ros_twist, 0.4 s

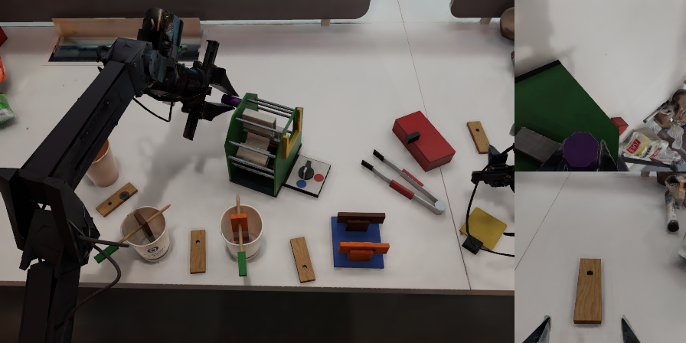R 514 -407 56, 93 5 -36, 6 -100 2, 41. L 570 97 128, 37 -59 -72, 74 -29 61, 18. Camera 8 8 711, 57 5 -82, 4 -100 -4

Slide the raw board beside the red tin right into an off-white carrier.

right_twist: {linear: {x: 0.000, y: -0.008, z: -0.011}, angular: {x: 0.04, y: -0.03, z: -0.01}}
right_gripper: {position: 0.042}
left_twist: {linear: {x: 0.000, y: 0.000, z: 0.000}, angular: {x: 0.00, y: 0.00, z: 0.00}}
left_gripper: {position: 0.006}
